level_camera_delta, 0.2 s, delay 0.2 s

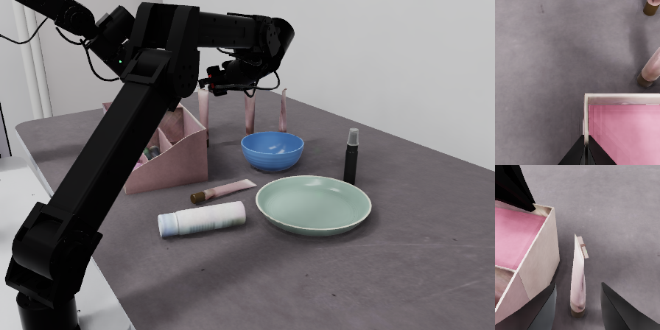R -66 258 1004, -54 47 70, 79 0 61, 29. L -214 304 1086, 59 77 24, 38 0 -92, 2. Camera 415, 0 40 92, 100 0 0

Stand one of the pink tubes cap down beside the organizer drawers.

R481518526499498500499 L500500500500500500498
